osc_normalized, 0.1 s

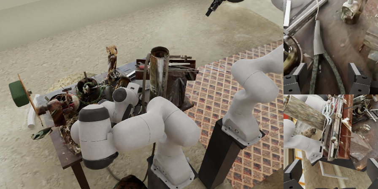R 450 -332 449, -26 81 -52, 65 -25 -72, 85. L 386 172 39, 35 -50 -80, -80 -59 2, 54. Camera -470 640 1150, 59 -34 -73, -50 -86 -1

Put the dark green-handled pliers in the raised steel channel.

[0.000, 0.000, 0.000, 0.000, 0.000, 0.000, -1.00, 0.000, 0.001, -0.010, 0.002, 0.003, -0.002, -0.26]
